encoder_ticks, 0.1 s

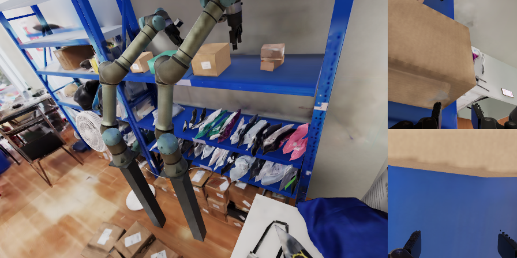R joints 40 -73 31 -54 -87 45, 461 -534 139, 10 -3 -99, 99 -7 10, 88. L joints 54 -66 36 -60 -142 -128, 444 -212 153, -48 -63 -61, -85 16 50, 37. Camera -687 -790 470, 70 40 -59, 36 -91 -19
2501,1219,2406,1437,1056,2556,88,2662,1293,2457,1371,435,596,37

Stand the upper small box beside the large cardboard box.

2508,1248,2378,1410,1006,2562,88,2662,1293,2458,1371,435,596,37
